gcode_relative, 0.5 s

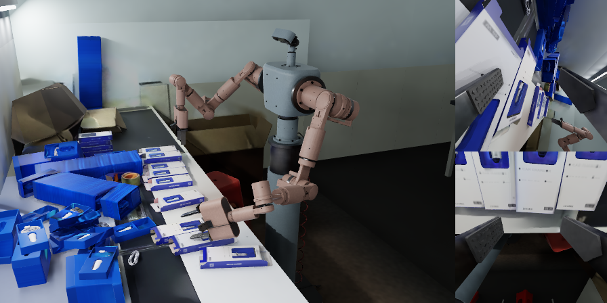R 434 -419 138, 3 0 -100, -1 -100 0, 82. L 611 406 79, 66 -63 -41, 29 -29 91, 81. Camera 944 1739 874, -32 -88 -34, -94 34 0

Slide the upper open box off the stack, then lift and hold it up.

T2 G91 G1 X-27.6 Y0.0 Z0.5 A-0.3 B-0.1 C-1.5 S81.8
